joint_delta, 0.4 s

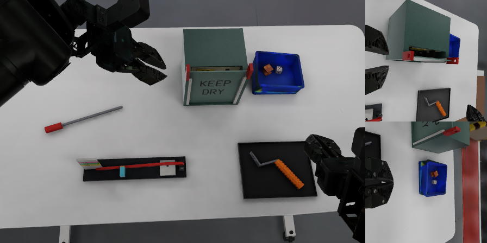R joints -33 -94 68 -138 -91 -1 -42, 419 -317 154, 76 2 -65, 2 -100 0, 0. L joints -79 34 -75 -79 36 37 -56, 566 27 202, 6 -64 -76, -100 -10 0, 20. Camera 174 11 858, 38 -4 -92, -2 -100 4

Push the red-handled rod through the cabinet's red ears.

L521564498455499493507501
